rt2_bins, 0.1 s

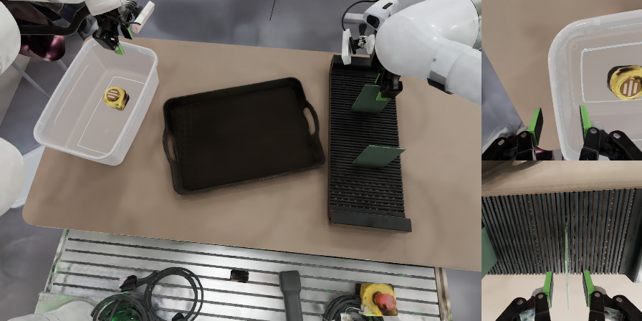R 628 -291 255, -4 -12 -99, 100 -1 -4, 38. L 714 374 240, 0 0 -100, -98 18 1, 51. Camera 162 -2 889, 36 4 -93, 11 -99 -1

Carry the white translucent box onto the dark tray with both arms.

0 125 135 140 129 128 131 127 128 128 126 129 129 127 224
